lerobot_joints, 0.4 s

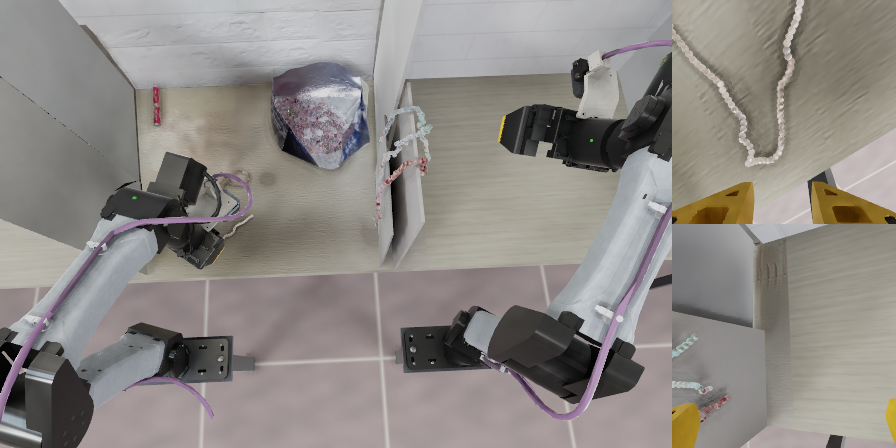R joints -32 80 94 -84 -33 -20, 274 -329 291, 52 31 -79, -1 -93 -37, 93. L joints -17 72 45 -57 1 20, 198 194 71, 10 -6 -99, -61 -79 -2, 24. Camera -28 -31 878, 30 -2 -95, -5 -100 0
{"right_j1.pos": -32.4, "right_j2.pos": 80.2, "right_j3.pos": 93.6, "right_j4.pos": -84.4, "right_j5.pos": -32.7, "right_j6.pos": -19.8, "right_grip.pos": 100, "left_j1.pos": -17.3, "left_j2.pos": 72.1, "left_j3.pos": 44.7, "left_j4.pos": -56.5, "left_j5.pos": 1.5, "left_j6.pos": 20.4, "left_grip.pos": 26}

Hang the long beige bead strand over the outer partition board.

{"right_j1.pos": -32.4, "right_j2.pos": 80.2, "right_j3.pos": 93.6, "right_j4.pos": -84.4, "right_j5.pos": -32.7, "right_j6.pos": -19.8, "right_grip.pos": 100, "left_j1.pos": -17.3, "left_j2.pos": 67.8, "left_j3.pos": 37.0, "left_j4.pos": -46.7, "left_j5.pos": 0.0, "left_j6.pos": 21.2, "left_grip.pos": 25}
